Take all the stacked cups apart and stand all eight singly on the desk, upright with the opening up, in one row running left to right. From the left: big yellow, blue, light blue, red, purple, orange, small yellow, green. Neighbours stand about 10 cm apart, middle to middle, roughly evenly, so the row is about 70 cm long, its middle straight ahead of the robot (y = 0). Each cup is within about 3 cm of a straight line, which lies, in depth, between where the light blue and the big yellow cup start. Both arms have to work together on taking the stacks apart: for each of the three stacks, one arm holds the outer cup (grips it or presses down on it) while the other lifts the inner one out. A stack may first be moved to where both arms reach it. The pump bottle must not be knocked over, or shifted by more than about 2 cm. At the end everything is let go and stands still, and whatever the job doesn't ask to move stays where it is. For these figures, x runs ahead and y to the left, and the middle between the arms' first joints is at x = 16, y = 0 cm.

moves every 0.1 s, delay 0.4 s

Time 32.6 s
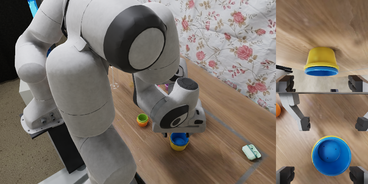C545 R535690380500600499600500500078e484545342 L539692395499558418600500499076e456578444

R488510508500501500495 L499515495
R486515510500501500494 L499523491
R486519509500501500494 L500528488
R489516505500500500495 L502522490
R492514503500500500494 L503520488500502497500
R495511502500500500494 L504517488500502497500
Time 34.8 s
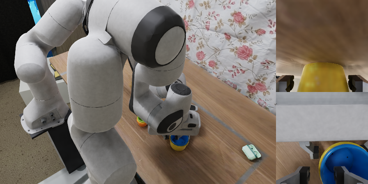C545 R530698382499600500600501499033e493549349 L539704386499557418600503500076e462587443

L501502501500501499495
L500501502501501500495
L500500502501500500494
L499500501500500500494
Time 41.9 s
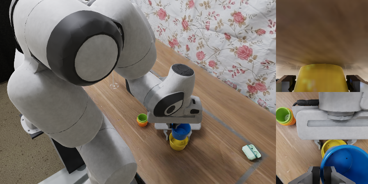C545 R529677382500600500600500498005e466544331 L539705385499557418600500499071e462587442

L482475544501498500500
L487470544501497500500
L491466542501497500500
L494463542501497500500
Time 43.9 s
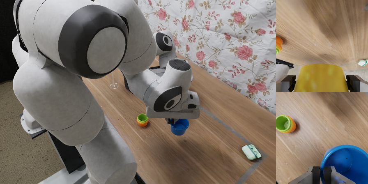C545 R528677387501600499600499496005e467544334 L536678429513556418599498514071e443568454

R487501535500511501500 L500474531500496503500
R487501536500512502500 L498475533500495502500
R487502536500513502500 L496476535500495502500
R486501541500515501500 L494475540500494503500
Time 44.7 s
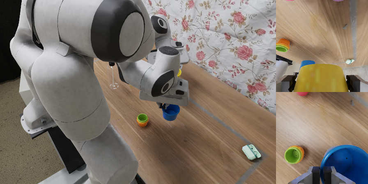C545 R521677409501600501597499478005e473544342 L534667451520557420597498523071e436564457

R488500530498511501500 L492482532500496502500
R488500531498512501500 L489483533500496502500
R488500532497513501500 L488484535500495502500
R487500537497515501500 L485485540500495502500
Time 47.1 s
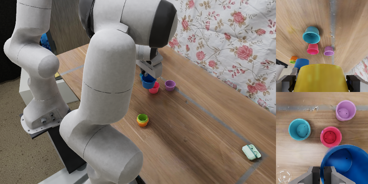C545 R503678463498600503564503424005e490556369 L505664508540558429587500550071e423563470

R492497531497512498500 L481512521
R491498533497512498500 L479515517500498500500
R491497535497513497500 L478518515500497500500
R489496540497514497500 L473523514500497500500
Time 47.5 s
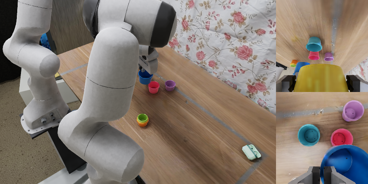C545 R500678472498600503555503417005e491559375 L498669515543557431585500553071e421564473

R491496532497511497500 L479518511
R490497535497511497500 L478521511501497500500
R490498537497512497500 L477523511502497500500
R489498543498514497500 L473527511502496500500
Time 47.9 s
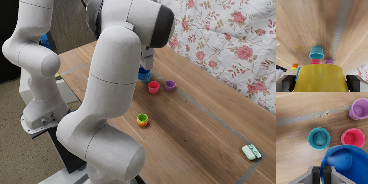C545 R497678482497600502544503410005e491564381 L489676520546557432583501556071e420567477

R491497534498511497500 L480520510502497500500
R489501537498511497500 L479523510502496499500
R488504540498512497500 L479526511502496499500
R487506544498513497500 L478529512502496500500
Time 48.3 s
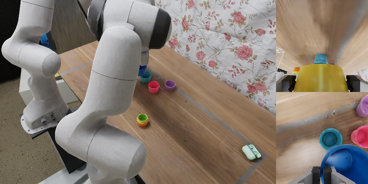C545 R494679490497600501536502407005e490569386 L482682522547556432582501558071e419569480

R487515543498513497500 L482530511502496500500
R487521540498513497500 L487528511502496499500
R489524536498512497500 L492524510502496499500
R492515527498509497500 L498515510502497499500
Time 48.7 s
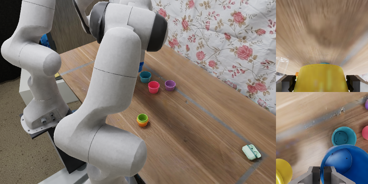C545 R491681499497600501527502404005e489575393 L475690523549556433580501560071e418572483

R494512521499507497500 L501511510502498499500
R496508517499506497500 L504508511502498499500
R496506514499506497500 L505507512502498499500
R495504512499505497500 L505507512502498500500
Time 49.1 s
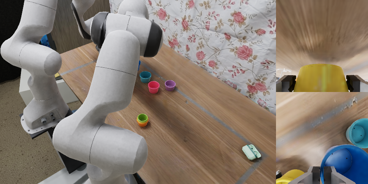C545 R488689510497600501515501401005e487587401 L468700524550556434579502562071e418576487

R495502510499504497500 L505507512502498500500
R494500509499503497500 L505506512503498499500
R495499508499502497500 L506505512503498499500
R495498507500502497500 L506504512502498499500
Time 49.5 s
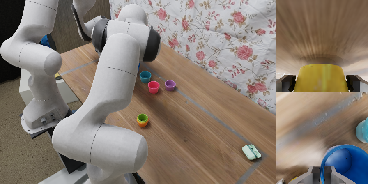C545 R488695513497600501511501401005e487593404 L467702524550556434579502562071e418578489

R495499506499502497500 L506502512502498499500
R495501505499502497500 L506501512502498499500
R495501505499502497500 L506500511502498499500
R495500505499502497500 L506500511502498499500
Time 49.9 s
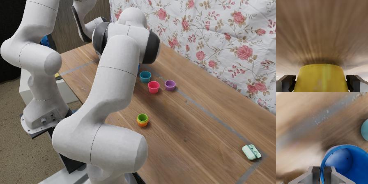C545 R488699514497600500509501400005e486596406 L467705524550556434579502562071e418579489

R496500504499502497500 L506499511502498499500
R496500504499502497500 L505500510
R496500504499502497500 L503500507
R496500504499502497500 L501501503
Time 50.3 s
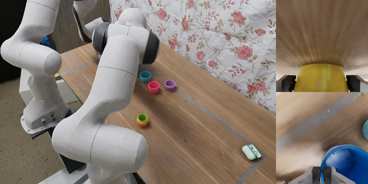C545 R487699514497600501509501400005e486597406 L467705524551556434579501562071e418580490

R496500503499501497500
R496500502
R497500501
hold
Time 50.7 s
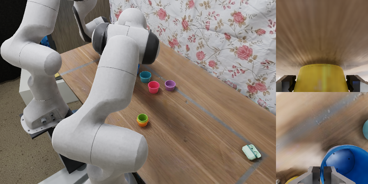C545 R487699515498600500508501400005e486597406 L468705527552556436577500563071e419580490

hold
hold
hold
hold
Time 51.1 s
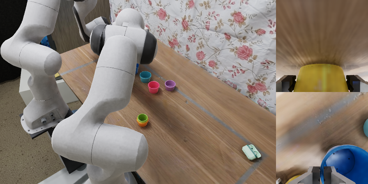C545 R486699516500600500508500400005e484598407 L468705527552557436577500563071e419580490

hold
R500499499500500500540 L500498500500500500514
R500499499500500500540 L500498500500500500508
R500497500500500500540 L500497500500500500507
R501492501501500500538 L500497500
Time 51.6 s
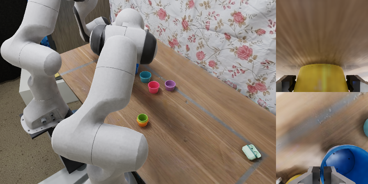C545 R486699516500600500508500400005e484598407 L468705527552557436578500563071e419580490

R501484502501500500526 L497493503
R501478502501500500509 L495489506
R506469497 L496479511
R511462490 L497470513
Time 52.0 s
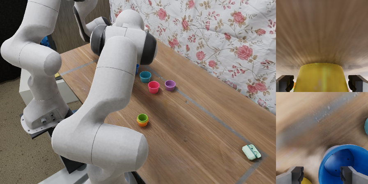C545 R486701515500600499508499400052e484599407 L468705527552557436578500563077e419580490

R520464477500496500500 L511466508499502500500
R528469465500493500500 L523466502498504501500
R529476458500490501500 L529471497497506502500
R526481453501487501500 L537477490497508503500
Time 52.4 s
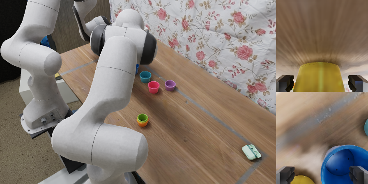C545 R487699516500600500507500400078e484598407 L468704529552558437577499564077e419580490

R521484451501485501500 L540481485497509503500
R517485448501484501500 L542483483497509503500
R510485459501488501500 L528487487497507504500
R508485458502487501500 L525489483497508504500
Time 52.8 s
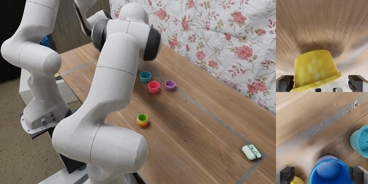C545 R494694510501600499511499401077e487591403 L474696531552557437579496561077e420577488

R507485456502486501500 L524491478497508503500
R508486451502484500500 L527491472497509503500
R509486447502483500500 L528491465497511503500
R509486445502482500500 L527491461498512504500
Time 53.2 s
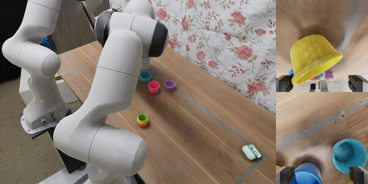C545 R500694499500600498522498402077e491583398 L487692527547558433583496555077e424577485

R507486445502482500500 L525491460498512504500
R506486445502482500500 L521491459498512504500
R505486445503482500500 L518491457499512504500
R505486446503482500500 L515492457499512504500
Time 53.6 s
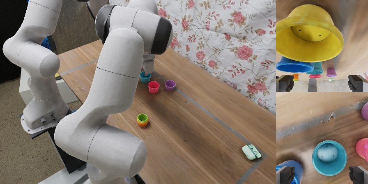C545 R503694489500600498534498406077e493577393 L495691519541557429588496548077e428577483

R505486446502481500500 L512492455499512504500
R504487446502481500500 L510493453499512504500
R504487447502482500500 L508493452500512504500
R503488446502482500500 L505494451500512504500
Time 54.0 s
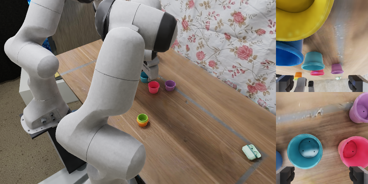C545 R505693477500600498548498412077e494570386 L504690506532557424593497537077e432577480

R503489445502482499500 L504494451501512504500
R502489446503482499500 L502495452501512504500
R501490445503482499500 L500496452502512503500
R500490445502482499500 L499497452502512503500
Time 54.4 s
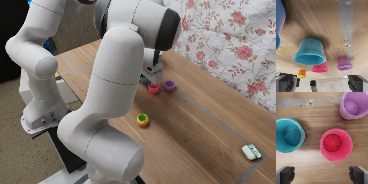C545 R506693465499600498562499422077e495564380 L510690493522556420597497525077e436577476

R500490445502482499500 L497497452502512503500
R499490445502483499500 L495497451502512502500
R499491444502483499500 L493498451503512502500
R498491443502483499500 L491498452503512502500
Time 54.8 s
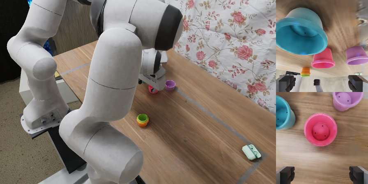C545 R506693453499600498574500432077e494560373 L513690478512555418599498513077e439575472

R497492442502484499500 L488499452503512501500
R496492442503485499500 L486499452503512501500
R495493441503485499500 L485499452503512501500
R494493442502486499500 L483499453503511500500
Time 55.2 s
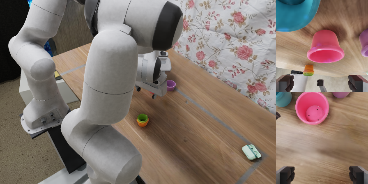C545 R505693441499600498584500445077e493555367 L514691464502555417600499502077e441574467

R494493443502488498500 L481500453503511500500
R494493444502489498500 L480500454503511500500
R497493456502492498500 L482499468502508500500
R499494462502494497500 L482498471502508500500
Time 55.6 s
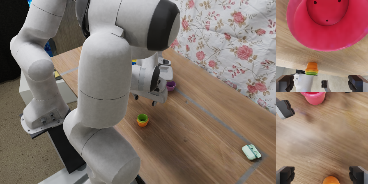C545 R503693428498600498591501459077e490552361 L513692449493555417600500491077e443573463

R501494468502495497500 L483498475502507500500
R502495471502496498500 L483498475503506499500
R502496473501497498500 L485498476503506499500
R503496475501497498500 L486498479503505499500
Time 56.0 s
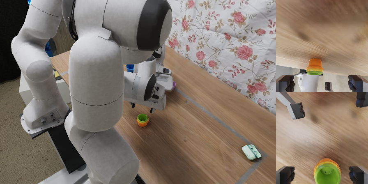C545 R500693417498600498595502468077e485549356 L510693435485555418598500483077e444571458

R504496479501498498500 L488497483502504500500
R505496483 L489497487502503500500
R505496485 L490496489502503500500
R505497486 L490496490
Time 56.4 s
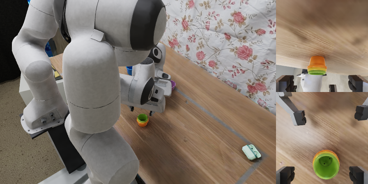C545 R499692413498600498596501472077e482548354 L507694428482556419597500478077e444570456

R505497486 L491496490
R505497486 L491496490502502499500
R504497487 L492496491
R503497491 L493496494
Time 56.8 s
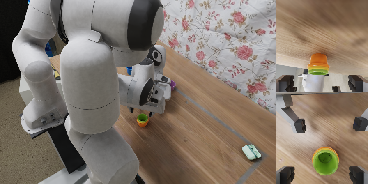C545 R499692411498600498596501473077e481547353 L506694424479556420597500475077e445570455

R501498495 L494496496
L494495498
L495495498
R500501502 L495495498
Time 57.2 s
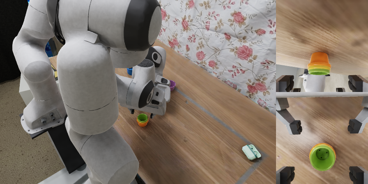C545 R500692409499600499596501473077e479547351 L505694422478556420596500474077e445569454

R500502502 L497496499
R500502502 L498498500
R500502502
R500502502
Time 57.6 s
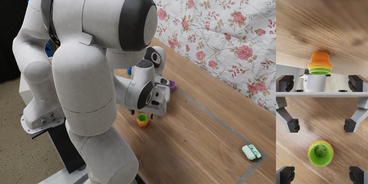C545 R500691407500600499596499473077e478546350 L504694421478557421596500473077e444568453

R500502502
R500502502
R500502502
R500502502
